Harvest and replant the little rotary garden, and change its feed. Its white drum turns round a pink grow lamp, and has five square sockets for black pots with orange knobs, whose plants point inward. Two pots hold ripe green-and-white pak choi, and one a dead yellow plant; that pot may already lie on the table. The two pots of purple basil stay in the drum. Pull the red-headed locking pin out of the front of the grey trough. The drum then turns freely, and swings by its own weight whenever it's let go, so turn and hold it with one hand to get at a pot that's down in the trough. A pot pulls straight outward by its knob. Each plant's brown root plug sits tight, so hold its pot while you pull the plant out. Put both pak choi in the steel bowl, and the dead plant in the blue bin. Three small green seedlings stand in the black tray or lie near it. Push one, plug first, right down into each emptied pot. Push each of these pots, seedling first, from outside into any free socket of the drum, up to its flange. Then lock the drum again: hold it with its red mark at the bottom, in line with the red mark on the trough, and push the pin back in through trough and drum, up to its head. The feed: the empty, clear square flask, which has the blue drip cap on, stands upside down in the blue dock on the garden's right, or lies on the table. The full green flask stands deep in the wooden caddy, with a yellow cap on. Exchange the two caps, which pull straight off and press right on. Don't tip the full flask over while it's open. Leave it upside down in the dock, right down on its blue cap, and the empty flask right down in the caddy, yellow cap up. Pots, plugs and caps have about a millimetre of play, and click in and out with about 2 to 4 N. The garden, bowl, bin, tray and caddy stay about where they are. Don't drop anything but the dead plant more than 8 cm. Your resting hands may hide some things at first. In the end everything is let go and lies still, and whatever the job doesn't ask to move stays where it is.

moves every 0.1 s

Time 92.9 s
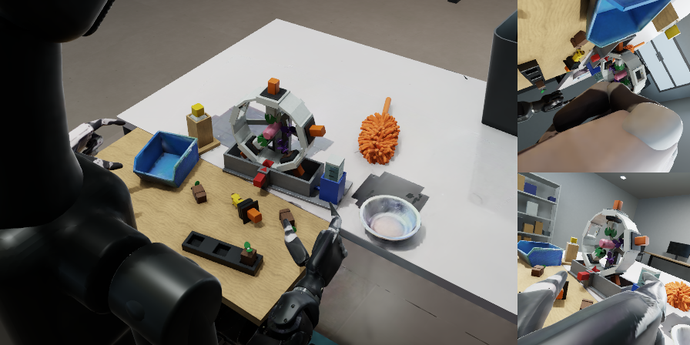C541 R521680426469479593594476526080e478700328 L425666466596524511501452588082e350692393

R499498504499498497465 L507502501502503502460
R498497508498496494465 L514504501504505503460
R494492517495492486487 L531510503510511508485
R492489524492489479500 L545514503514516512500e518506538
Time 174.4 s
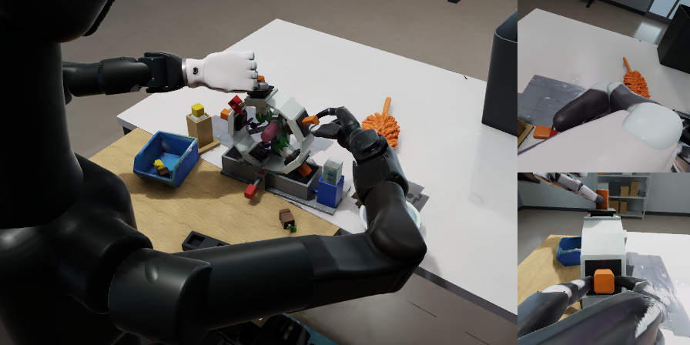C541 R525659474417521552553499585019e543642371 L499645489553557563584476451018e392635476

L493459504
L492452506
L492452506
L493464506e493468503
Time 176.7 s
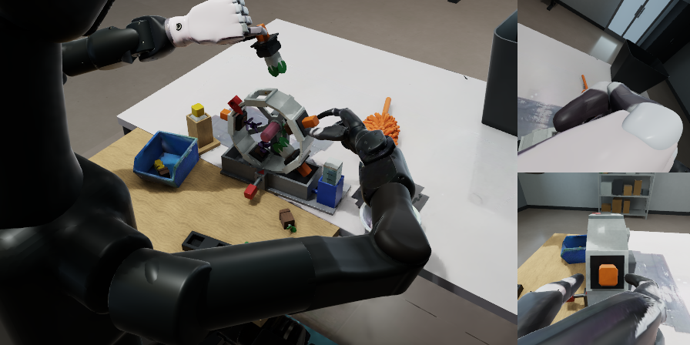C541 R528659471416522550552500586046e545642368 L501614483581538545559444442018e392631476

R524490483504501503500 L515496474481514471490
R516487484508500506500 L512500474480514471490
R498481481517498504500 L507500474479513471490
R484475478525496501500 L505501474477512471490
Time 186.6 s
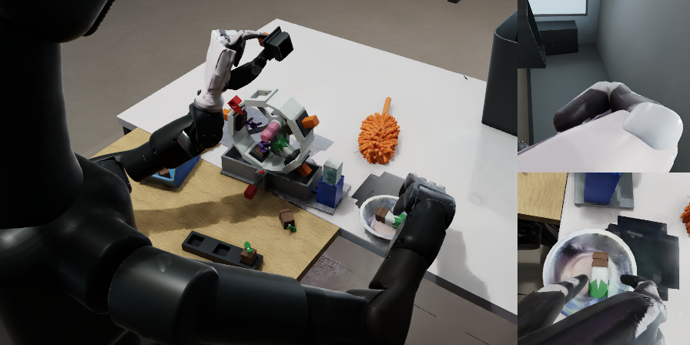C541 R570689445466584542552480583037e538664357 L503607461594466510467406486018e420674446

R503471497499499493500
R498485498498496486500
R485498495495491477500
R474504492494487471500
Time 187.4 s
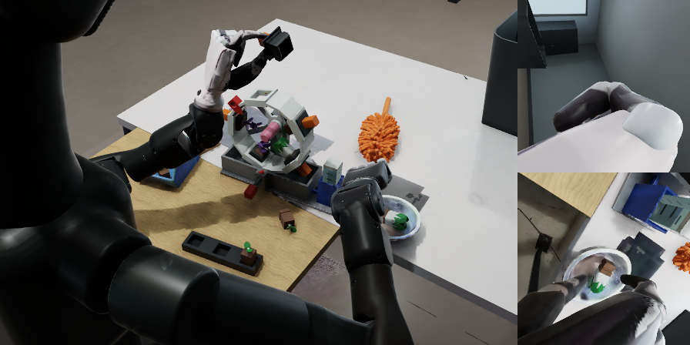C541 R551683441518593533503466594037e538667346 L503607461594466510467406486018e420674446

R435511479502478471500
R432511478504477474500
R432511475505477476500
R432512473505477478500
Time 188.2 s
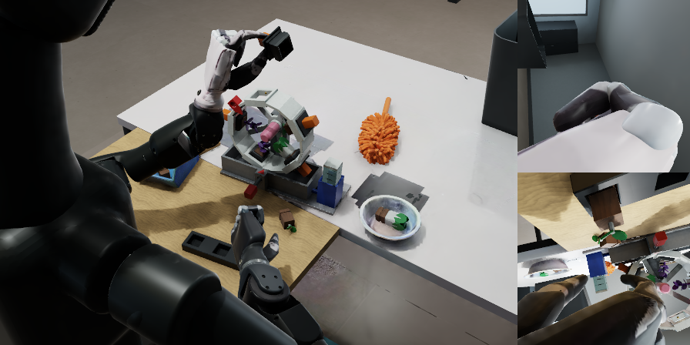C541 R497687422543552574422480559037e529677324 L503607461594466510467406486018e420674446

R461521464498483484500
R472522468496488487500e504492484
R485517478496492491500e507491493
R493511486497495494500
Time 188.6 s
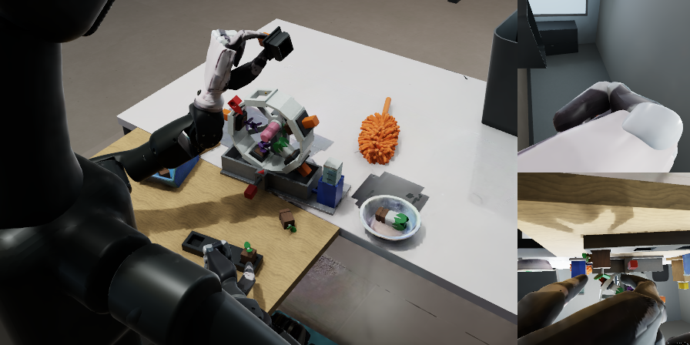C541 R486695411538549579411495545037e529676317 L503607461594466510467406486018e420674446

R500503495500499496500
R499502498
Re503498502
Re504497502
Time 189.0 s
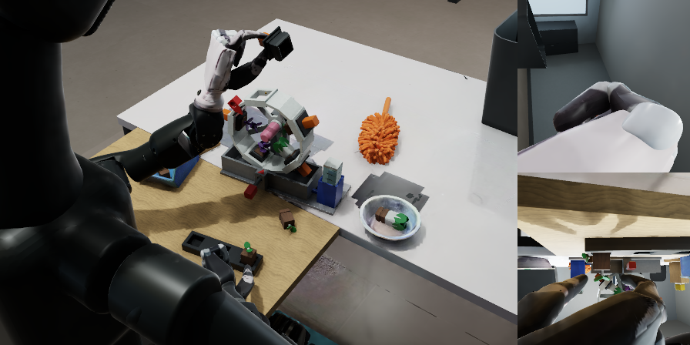C541 R486696410538548579410498544037e530675317 L503607461594466510467406486018e420674446

R502499500
R503498501
R502499500
R502499500
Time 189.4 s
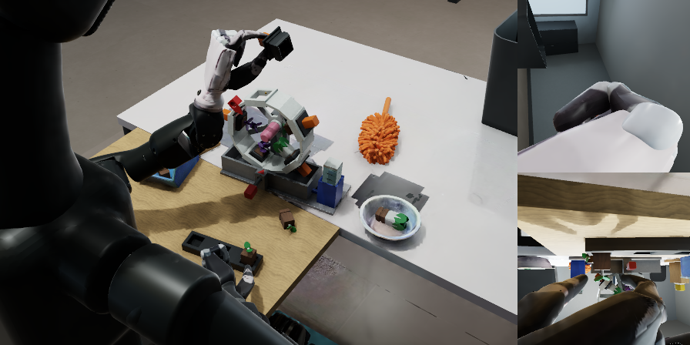C541 R486696410538548579410498544037e530675317 L503607461594466510467406486018e420674446

hold
hold
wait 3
R502502504
R505505508
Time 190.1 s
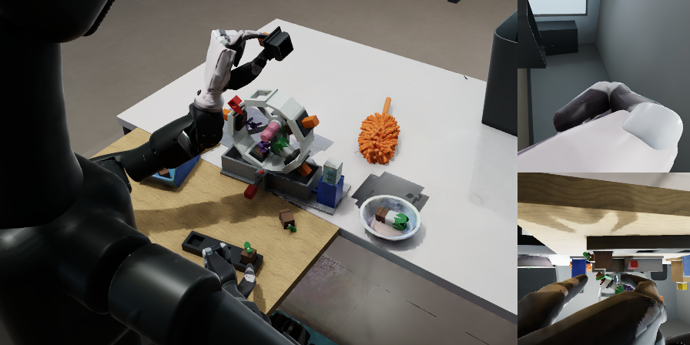C541 R487696411539547579411498545037e531674318 L503607461594466510467406486018e420674446

R508507513500499500500
R509509516e508496514
R509508516e507497515
R505507515
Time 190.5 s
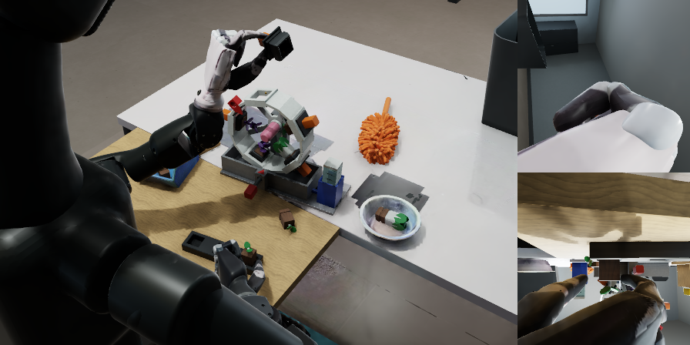C541 R491699416539547579411499545037e533673322 L503607461594466510467406486018e420674446

R503505512
R501504509
R500502505
R499501502
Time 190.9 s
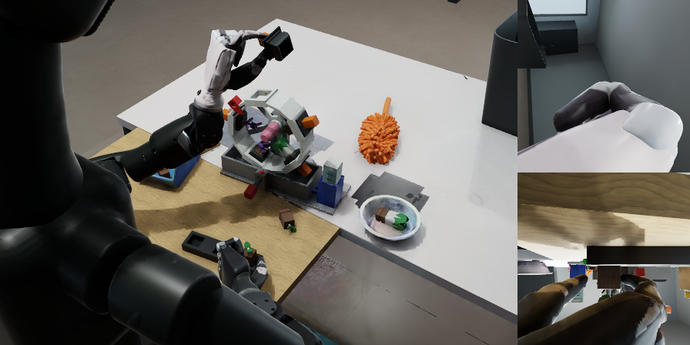C541 R492701418539547579410499544037e533673324 L503607461594466510467406486018e420674446

R498500501
R498500501
R498501501
hold
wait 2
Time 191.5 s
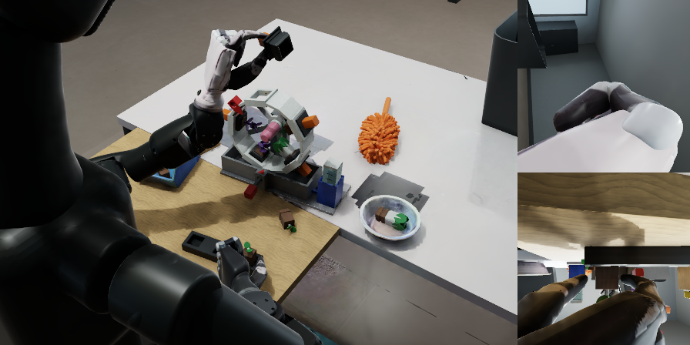C541 R492701419538547579410499544037e533674324 L503607461594466510467406486018e420674446

hold
hold
R500500500499499500461
R500500500499499500461
R501499500500500499481
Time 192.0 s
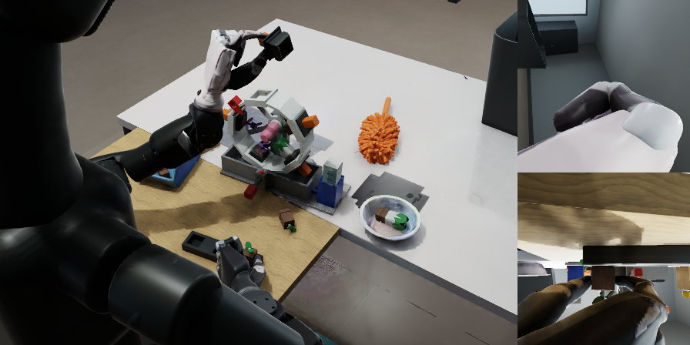C541 R492701419538548580410498543023e533673325 L503607461594466510467406486018e420674446

R500500500500500500481
R500500499500500500481
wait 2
R500496500
R500492500
R500486500
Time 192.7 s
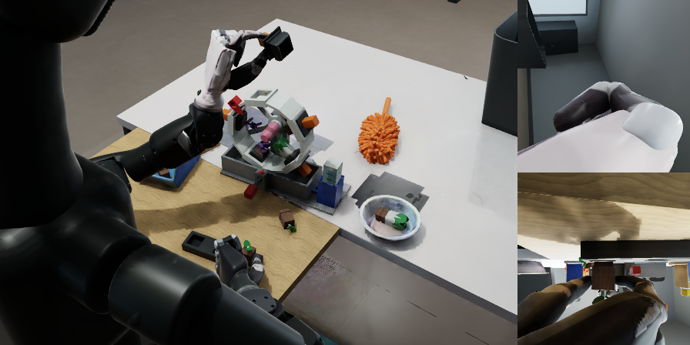C541 R491699419537548580410498543023e534673325 L503607461594466510467406486018e420674446

R502481500
R502473502
R502469503502500500490
R505461513509500501490
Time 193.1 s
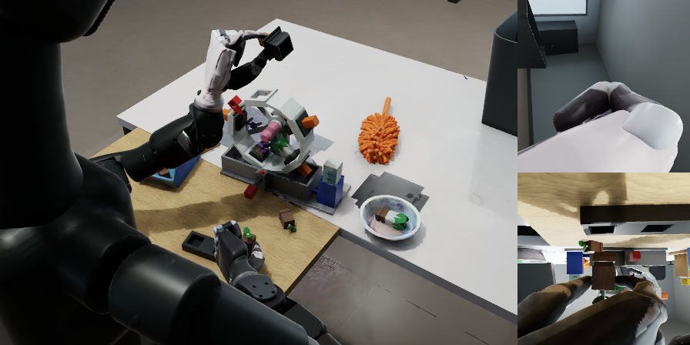C541 R491689420537546581410496543023e536670327 L503607461594466510467406486018e420674446

R508458521514501503490
R512451529517504505490
R514447534518505507490
R515442533519506510490
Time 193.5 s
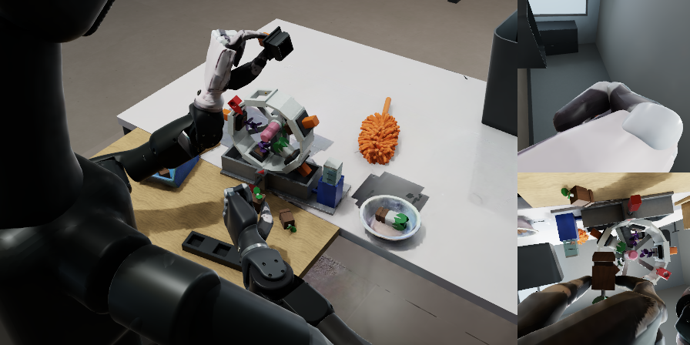C541 R497670430539531587414479546023e537669333 L503607461594466510467406486018e420674446

R516440531519507511490
R517438525519506513490
R518437521519505514490
R521436515520504515490
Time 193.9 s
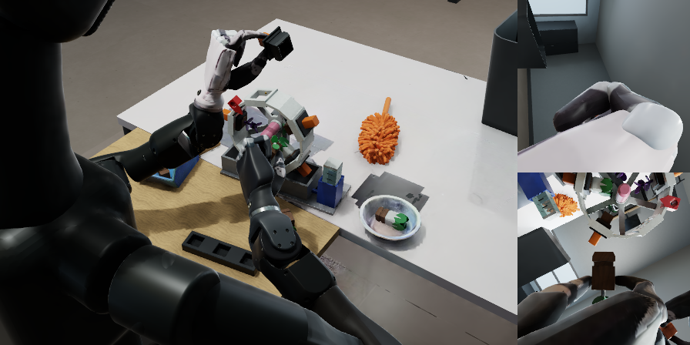C541 R505646440542516589424452544023e536670343 L503607461594466510467406486018e420674446

R521435512521503516490
R522435506522500518490e485513521
R521436501524497519490e480518522
R523444494526495524490
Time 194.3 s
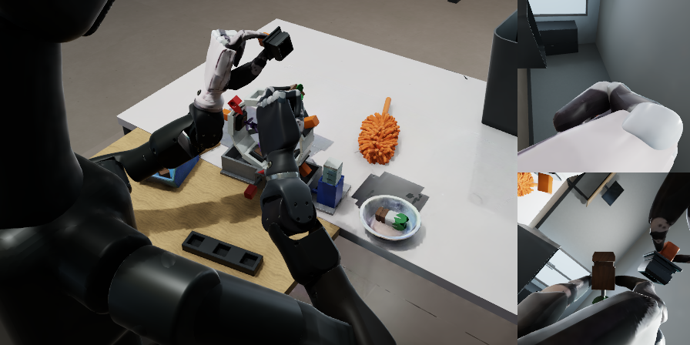C541 R514619441539497592441423522023e532673351 L503607461594466510467406486018e420674446

R522452492527491526490
R518466491524490523490e470522520
R514480492520490520490e463526520
R505493498514492516490
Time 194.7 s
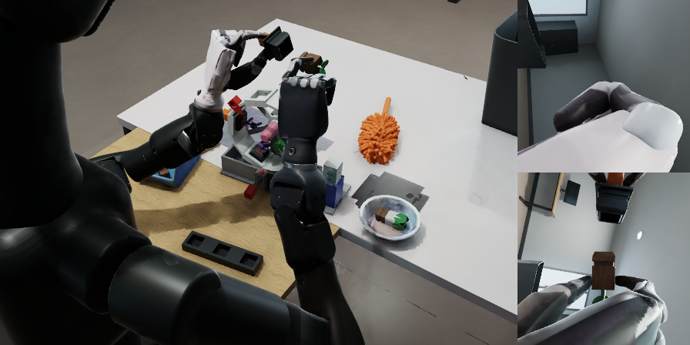C541 R520605437529477593466407488023e523680358 L503607461594466510467406486018e420674446

R499499504509495511490
R491496511504498506490
R486493517501499503490e469508529
R487494515e468508527
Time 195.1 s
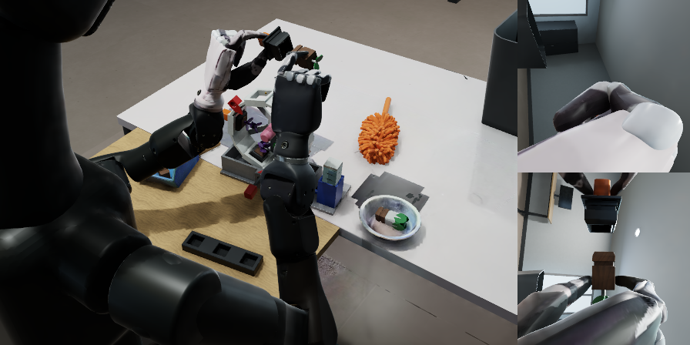C541 R517604441528475593472405483023e514683365 L503607461594466510467406486018e420674446

R491498512
R496501509
R498501508e480505511
R498501505e483505508
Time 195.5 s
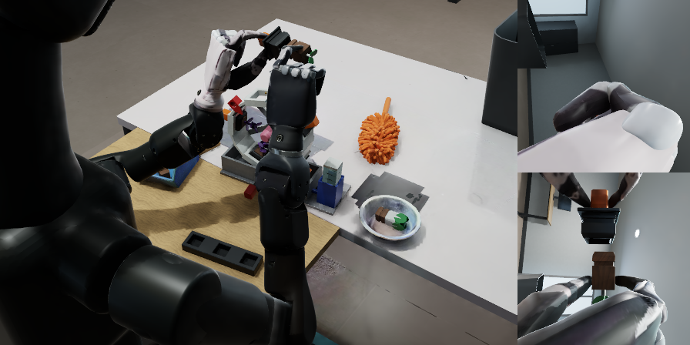C541 R516604445528475593473405482023e507685370 L503607461594466510467406486018e420674446

R499501502
hold
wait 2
R498502501499499501490
R496502503498498502490
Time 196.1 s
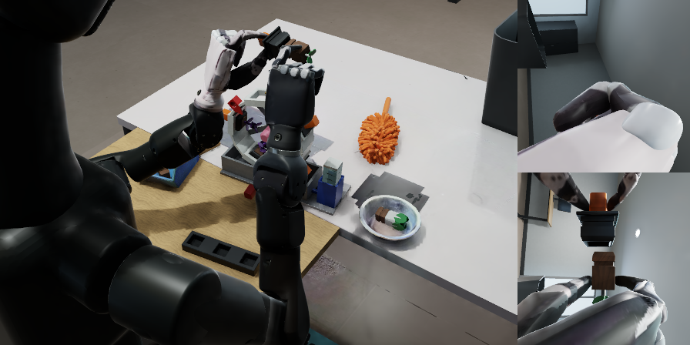C541 R516604445528475593475405482023e504685371 L503607461594466510467406486018e420674446

R496503505498498502490e484503506
R496502505e481504508
R498503505
R498504507
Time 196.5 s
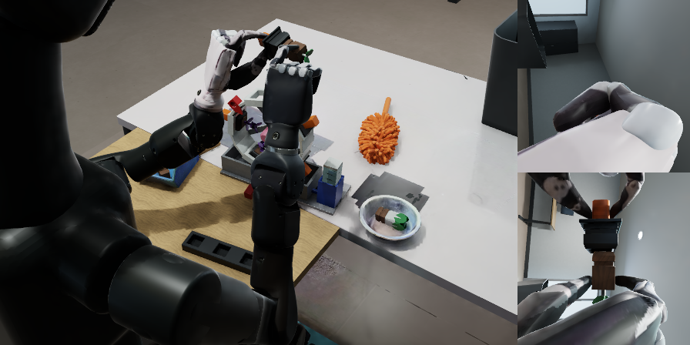C541 R515605447527477594476404483023e500686373 L503607461594466510467406486018e420674446

R499504508
R499503508
R496501507
R494501506e489500507
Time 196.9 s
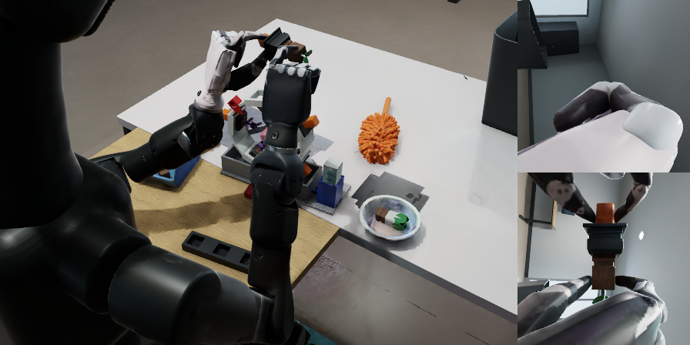C541 R514606449527477593476404483023e499686374 L503608461594467511468406486018e420675446

R494500504e490501505
R496500503
hold
hold
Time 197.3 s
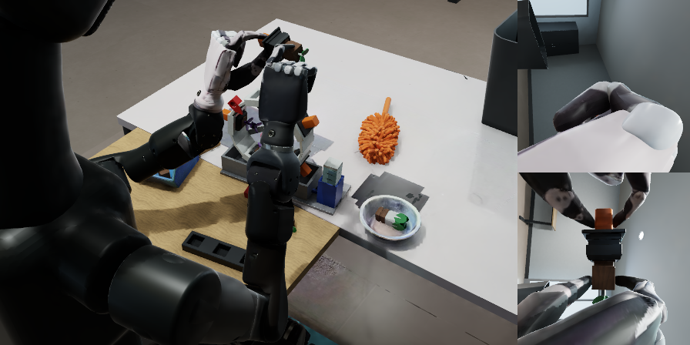C541 R513606450527477594477404483023e496686375 L503608461594466511468406486018e420675446

hold
R496501504
R493501508
R492502510
R490502511
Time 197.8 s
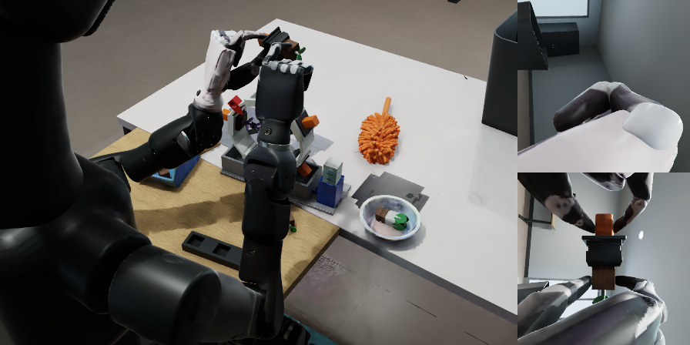C541 R511607452527477593476404483023e495686377 L503608462594467511468406486018e420675446

R493501507
R496501504
R497501502
R497501502
R497500502
R497501502
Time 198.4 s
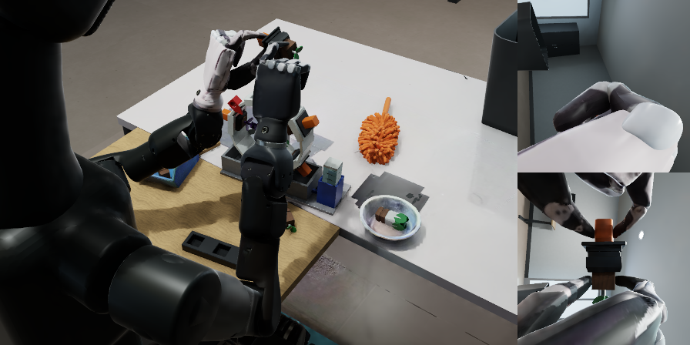C541 R511607453528477593477404483023e494686378 L503608462594467511468406486018e420675447

R497500501
R498500502
R498500501
R498500501
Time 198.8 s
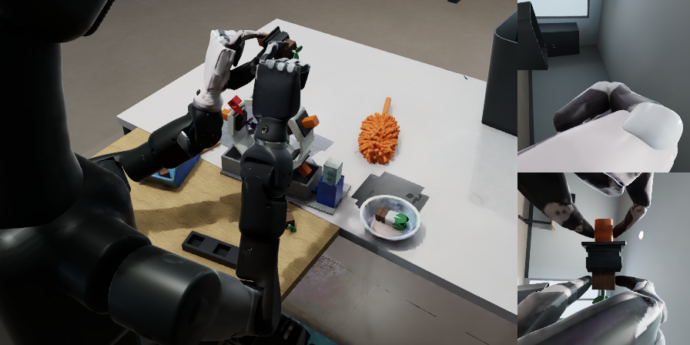C541 R511606453528477593477404483023e494686378 L502608462594467511468406486018e420675447

R498501501
R498500501
R498501501
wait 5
R497500502
R496500504
R497501503
R497501503
R498501503 L501500498
R498501502 L501500498
R498502502 L501500498
R498501502 L501500498
R498501502 L501500498
R498501502 L501500498
R498501502 L501500498
R498501502 L501500498
R498501502 L501500498
R498501502 L501500498
R498501502 L501500498
R498501502499499500526 L501500498
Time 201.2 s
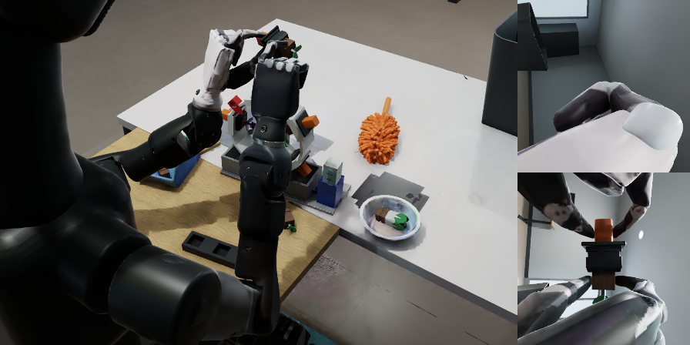C541 R510606454528476593477404483024e494685378 L502607463593466512468406486018e420675447

R498501502499499500526 L501500498
R498501502500499500516
R504500499500501501505
R509498496 L497500507
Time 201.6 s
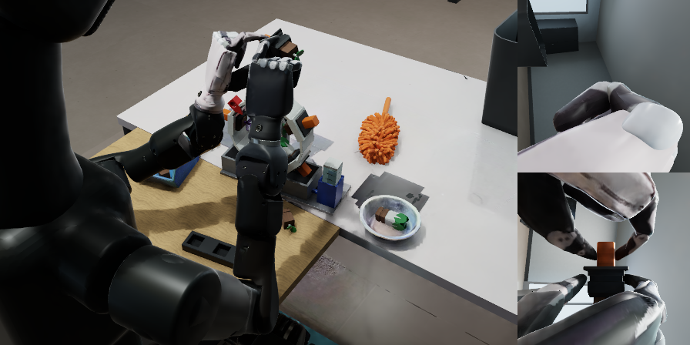C541 R507607455525478594476404484040e493685378 L503608460594467509468406486018e420674446

R508498496 L498501507
R507498496 L498500506
R505499492 L498501505
R504501487 L499501503
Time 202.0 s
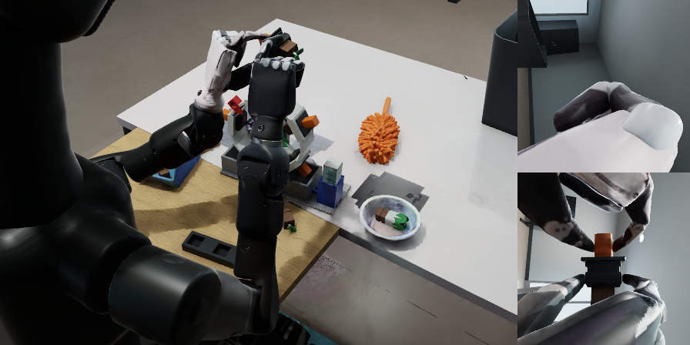C541 R509606454526477594477404483040e494686377 L503607461594467510468406486018e420674446

R506502478
R508504472
R508505471 L500502504502499503490
R508506471 L501503507504498506490
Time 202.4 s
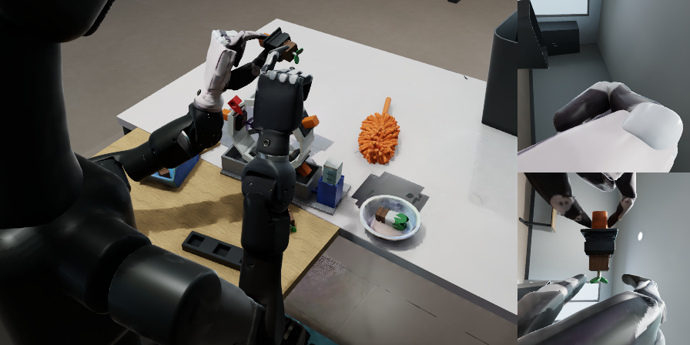C541 R511607443526477594477404482040e496689371 L503608462594468511470406485018e419673448

R508512489499496501500 L502506514510496515490
R508519506498492503500 L502507519515494521490
R512535520494491506500 L498508527519492527490
R516546523492491508500 L497510531521490531490
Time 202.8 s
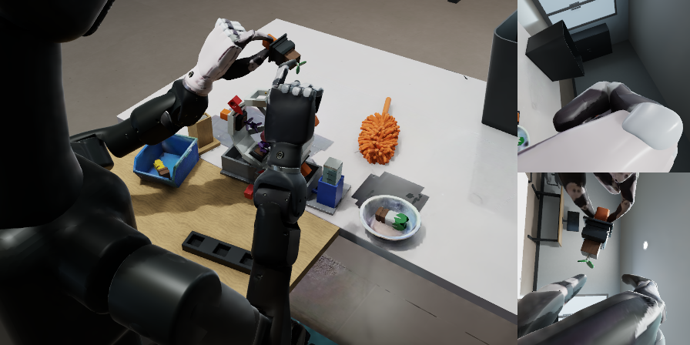C541 R514616446516481597486402484040e498690366 L505613471599499516504406466018e408666459

R521558523489492510500 L492509532522488533490
R523562522488493511500 L489509531521487533490
R523564519489494513500 L485508531520487532490
R522564516490494514500 L482509531519486533490
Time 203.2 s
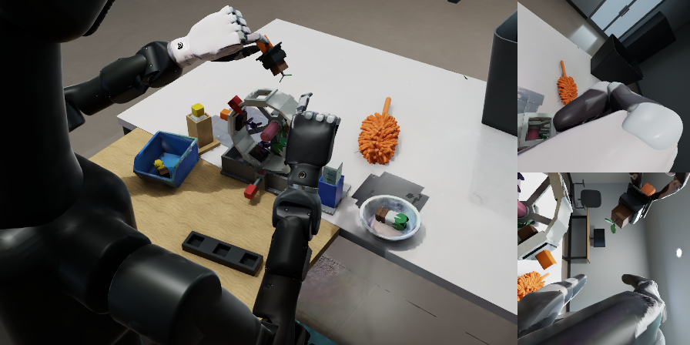C541 R522639455506497600504400497040e498692362 L501621483584538538553431450018e395648472

R521563514490495514500 L481508527518486530490
R521561513490497514500 L482504521517488527490
R517550511492498512500 L488502512513492521490e489453510
R514539510493499509500 L493499506511495515490e493457507
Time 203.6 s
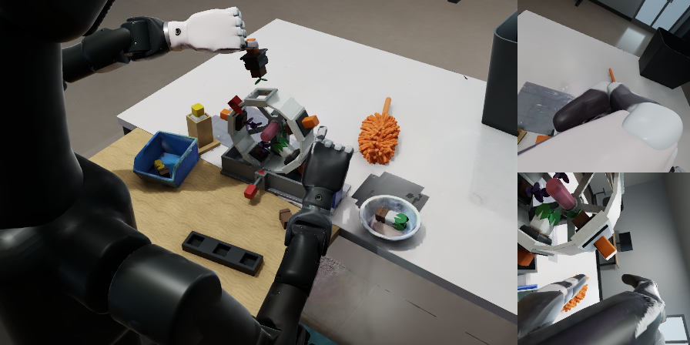C541 R530661461501511599522403510040e498693361 L495626491561555558579465450018e389633476

R509525507496500506500 L498508502508497508490
R505515505498500504500 L503519498503499502490
R501504502 L505528496
R500500501 L506532495e502509499
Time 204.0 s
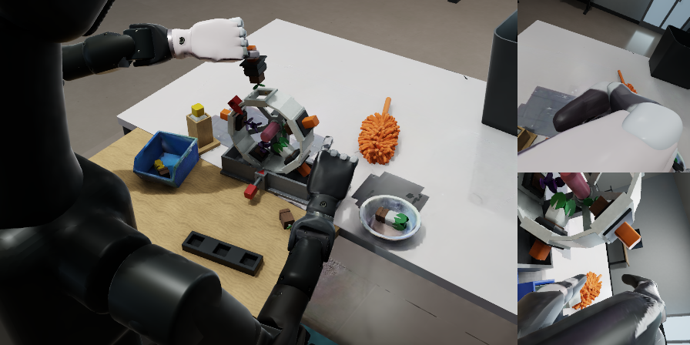C541 R532668462500515599527405514040e498692361 L495630491557554562582471451018e389630477

L505524495e501504499
L503517497
R499498500 L502510498
R499498500 L502509498
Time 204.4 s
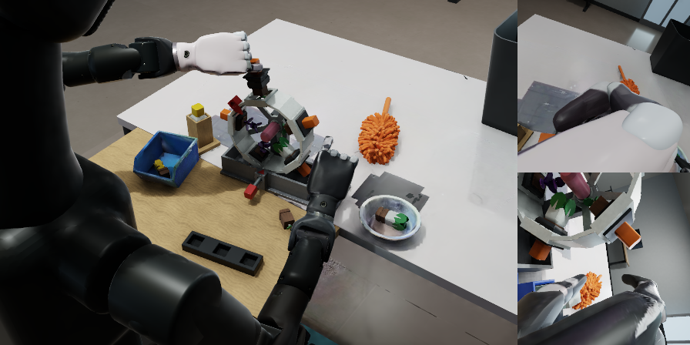C541 R532668462500515599527405514040e498692361 L497637490557554562582471450018e389632477

L501507499
L501504500
hold
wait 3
L500503498499501500490
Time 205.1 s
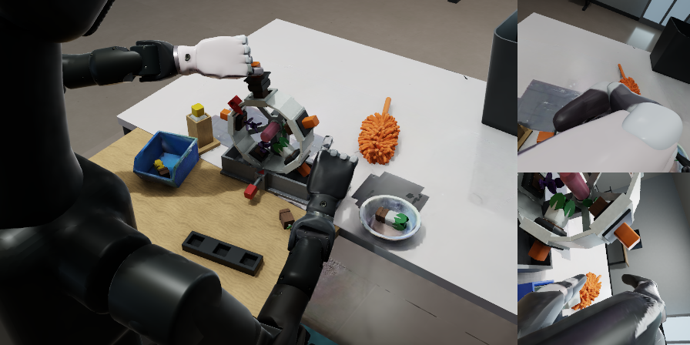C541 R532667462500514599527405514040e498692361 L497638490557555561582471450018e389633476

L500505496498502499490
L500507496
L500507497
L500506500
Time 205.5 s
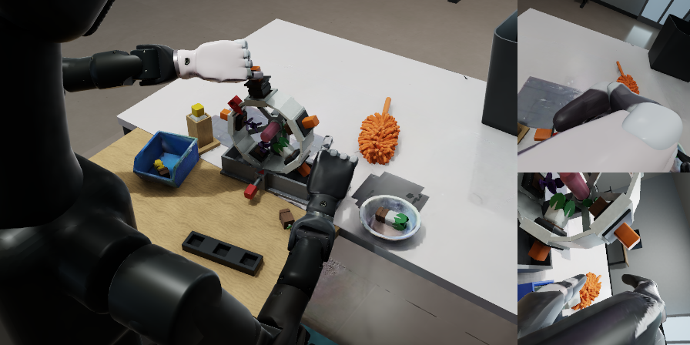C541 R532667462500514599527405514040e498692361 L497641489558555560581470449018e389635476

L501506503
L501506503
L501507502
L501508499
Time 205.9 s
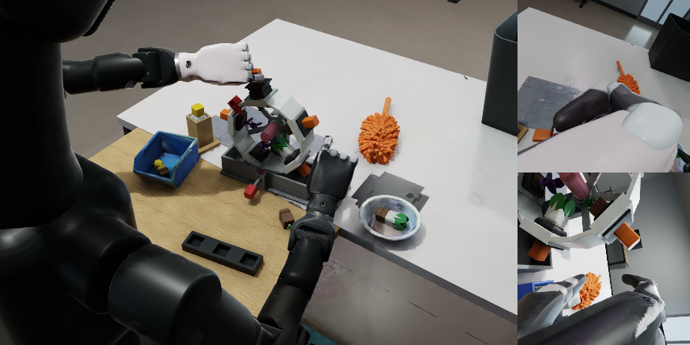C541 R532667462500514599527405514040e498692361 L498642489559555560580469449018e389636476

L501509497
L500506497
L500504498
L500503499
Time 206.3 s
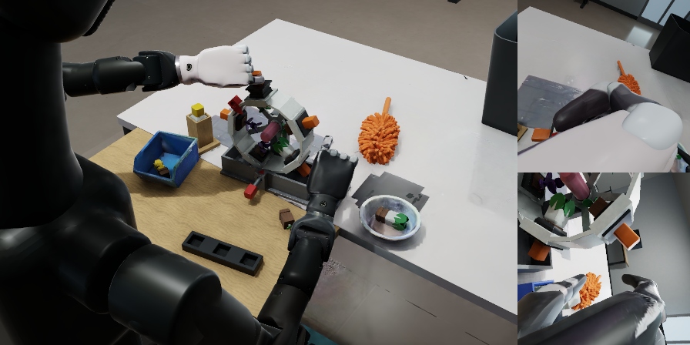C541 R532667462500514599527405514040e498692361 L498644490558555560581469450018e389637476

L500502498
L500502498
L500502499
L500502499
L500502499
hold
L501504499499501501490
L502507498
L502509498
L502512498
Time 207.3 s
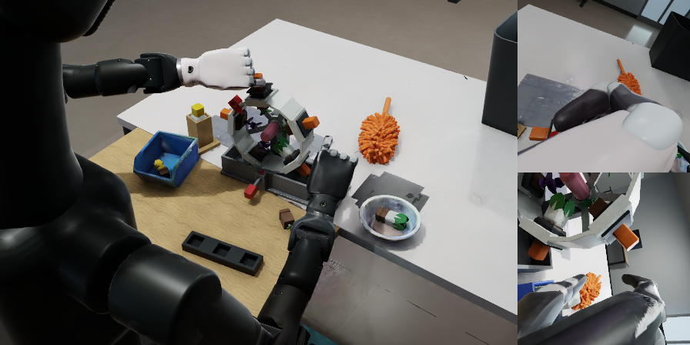C541 R532667462500514599527405514040e498692361 L498646489558555560581469450018e390638475

L502513498
L502510498
L501506499
L500503499
